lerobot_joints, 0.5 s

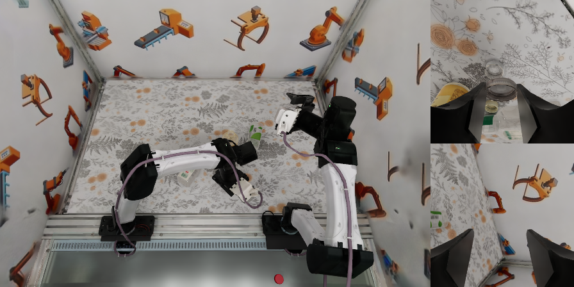R joints -6 52 62 -29 -47 -72, 303 -245 352, 73 64 -23, 49 -26 84, 67. L joints -68 116 94 -61 9 71, 153 -70 79, -12 -19 -97, -67 74 -6, 38. Camera -168 -19 944, 49 -1 -87, -1 -100 1
{"right_j1.pos": -6.4, "right_j2.pos": 52.3, "right_j3.pos": 62.2, "right_j4.pos": -28.8, "right_j5.pos": -46.6, "right_j6.pos": -72.5, "right_grip.pos": 70, "left_j1.pos": -68.4, "left_j2.pos": 115.8, "left_j3.pos": 94.2, "left_j4.pos": -61.3, "left_j5.pos": 8.9, "left_j6.pos": 70.8, "left_grip.pos": 40}

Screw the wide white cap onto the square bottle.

{"right_j1.pos": -6.4, "right_j2.pos": 52.3, "right_j3.pos": 62.2, "right_j4.pos": -28.8, "right_j5.pos": -46.6, "right_j6.pos": -72.5, "right_grip.pos": 70, "left_j1.pos": -56.3, "left_j2.pos": 97.2, "left_j3.pos": 79.6, "left_j4.pos": -48.4, "left_j5.pos": 28.8, "left_j6.pos": 66.3, "left_grip.pos": 35}
